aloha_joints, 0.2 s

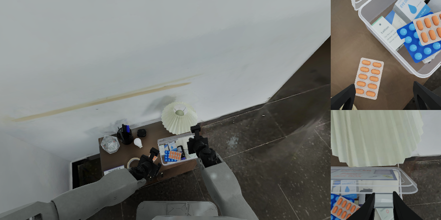R joints 16 -6 18 95 -4 -34 -6, 469 -76 189, 68 15 -71, 23 -97 1, 22. L joints 12 43 -72 -86 52 13 -22, 378 138 72, 51 -27 -82, -49 -87 -2, 72. Torso joints -340. Base. Camera 159 59 1020, 51 1 -86, 1 -100 -1
[0.207, 0.749, -1.257, -1.502, 0.906, 0.229, -0.382, 0.80, 0.273, -0.098, 0.314, 1.666, -0.072, -0.595, -0.113, 0.24, -0.340, 0.000, 0.000, 0.000]

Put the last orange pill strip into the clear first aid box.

[0.247, 0.762, -1.269, -1.482, 0.906, 0.279, -0.331, 0.79, 0.274, -0.099, 0.319, 1.661, -0.070, -0.593, -0.110, 0.19, -0.340, 0.000, 0.000, 0.000]
